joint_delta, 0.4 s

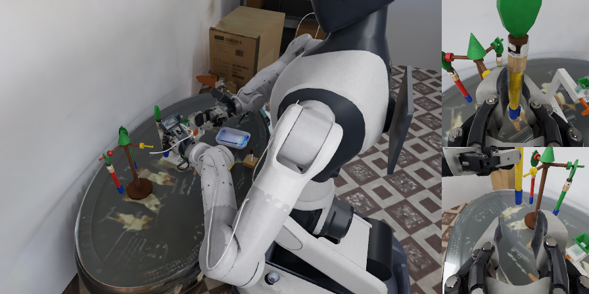R joints -24 -36 -15 -114 -26 5 -15, 402 20 301, 47 88 -9, 88 -47 0, 39. L joints 78 -41 -37 -121 41 43 6, 469 150 333, 97 -23 -5, -22 -97 7, 15. Camera -47 700 958, 34 -64 -69, -89 -47 0

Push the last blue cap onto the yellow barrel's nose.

R500500500500500500500501 L555464510577508476583485
